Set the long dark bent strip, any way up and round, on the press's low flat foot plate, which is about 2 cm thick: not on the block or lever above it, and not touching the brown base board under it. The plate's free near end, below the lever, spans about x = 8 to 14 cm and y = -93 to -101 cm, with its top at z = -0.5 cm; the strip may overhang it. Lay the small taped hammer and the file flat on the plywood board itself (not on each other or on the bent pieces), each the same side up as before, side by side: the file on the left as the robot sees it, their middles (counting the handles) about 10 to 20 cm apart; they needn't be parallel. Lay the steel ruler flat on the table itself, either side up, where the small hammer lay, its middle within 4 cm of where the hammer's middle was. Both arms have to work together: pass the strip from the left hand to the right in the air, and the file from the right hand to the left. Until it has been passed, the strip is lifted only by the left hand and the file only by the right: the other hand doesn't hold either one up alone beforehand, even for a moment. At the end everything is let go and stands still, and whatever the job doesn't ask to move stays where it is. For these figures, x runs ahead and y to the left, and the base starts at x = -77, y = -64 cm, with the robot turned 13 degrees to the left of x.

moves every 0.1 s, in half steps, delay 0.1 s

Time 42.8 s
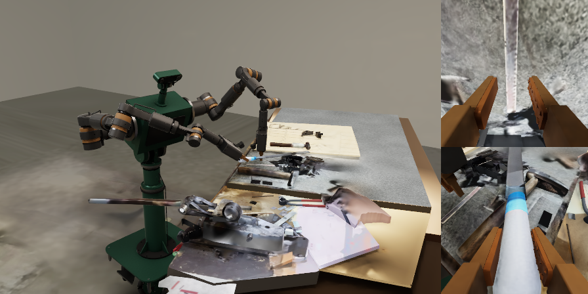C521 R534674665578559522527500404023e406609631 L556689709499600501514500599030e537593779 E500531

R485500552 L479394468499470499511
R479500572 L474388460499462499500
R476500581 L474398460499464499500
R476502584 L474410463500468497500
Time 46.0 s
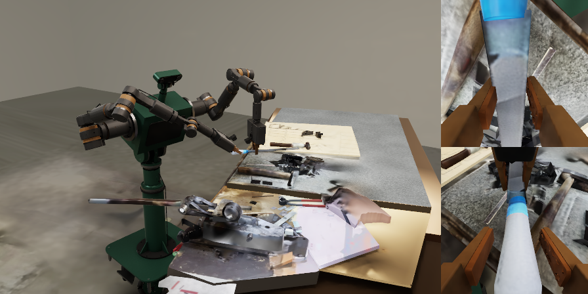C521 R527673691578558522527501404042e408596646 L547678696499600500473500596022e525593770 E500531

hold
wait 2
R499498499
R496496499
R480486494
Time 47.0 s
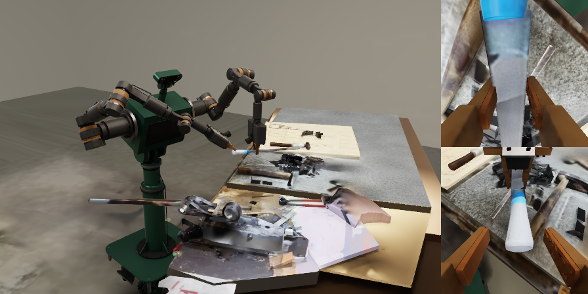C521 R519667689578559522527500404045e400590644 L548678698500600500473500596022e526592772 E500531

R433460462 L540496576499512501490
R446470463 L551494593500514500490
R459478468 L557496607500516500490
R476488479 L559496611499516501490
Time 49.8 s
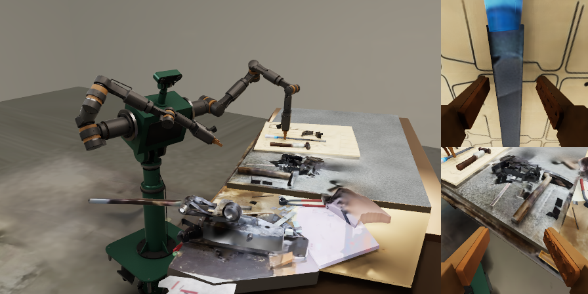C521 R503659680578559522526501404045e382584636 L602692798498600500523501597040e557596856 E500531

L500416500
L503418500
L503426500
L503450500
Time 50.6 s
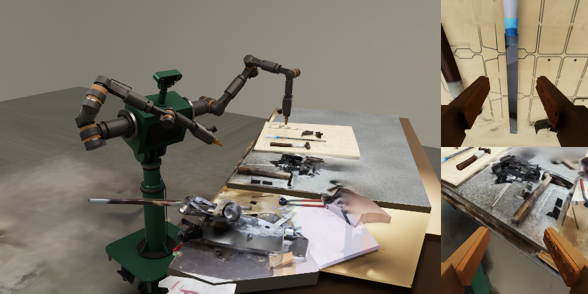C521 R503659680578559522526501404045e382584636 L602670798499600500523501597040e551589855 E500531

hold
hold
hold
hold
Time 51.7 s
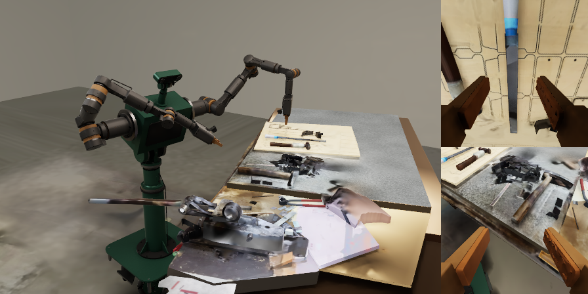C521 R503659680578559522526501404045e382584636 L602670798499600500523501597040e551589855 E500531

done
